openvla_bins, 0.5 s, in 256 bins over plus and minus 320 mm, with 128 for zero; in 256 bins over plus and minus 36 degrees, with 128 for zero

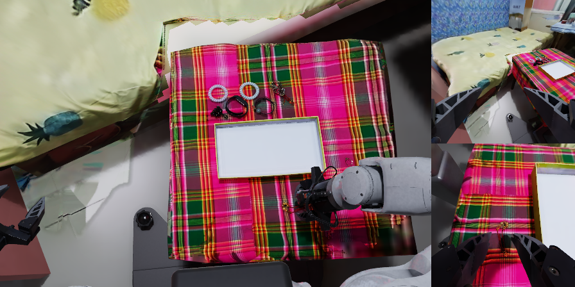R 215 154 1106, -41 28 87, -9 -96 26, 42. L -401 110 912, 27 -59 76, 95 29 -11, 79. Camera 1169, 0 -27 -96

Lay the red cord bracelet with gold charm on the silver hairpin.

124 132 139 128 128 128 137 128 128 128 128 128 128 255
